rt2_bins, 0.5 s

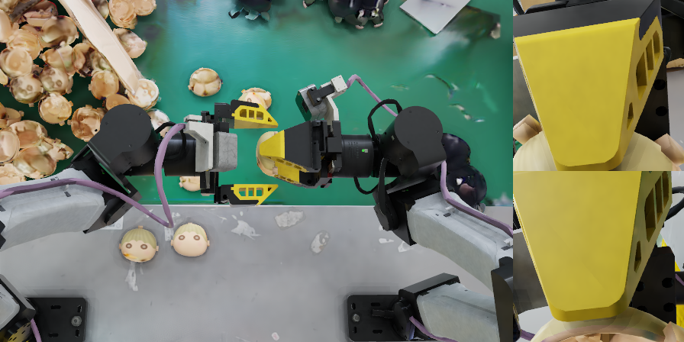R 203 -63 197, 0 100 0, 4 0 -100, 51. L 203 -65 197, -1 -100 1, -99 1 -16, 77. Camera -7 -8 849, 28 -6 -96, -1 -100 6

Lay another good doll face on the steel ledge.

0 127 128 128 128 128 129 140 129 127 128 128 128 129 146
